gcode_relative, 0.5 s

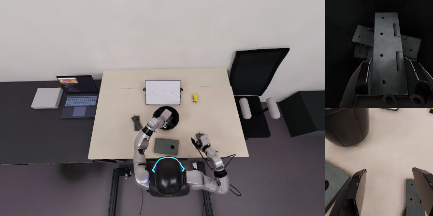R 244 -202 126, 77 35 -52, 38 -92 -6, 55. L 365 -7 100, 32 -32 -89, -65 -76 3, 37. Camera 48 17 1081, 40 0 -92, -4 -100 -1

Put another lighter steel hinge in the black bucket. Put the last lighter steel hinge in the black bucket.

T1 G91 G1 X-30.6 Y-49.2 Z-69.1 A-0.5 B0.8 C-5.6 S55.4
T2 G91 G1 X1.5 Y0.2 Z-1.4 A0.5 B0.2 C0.3 S55.1
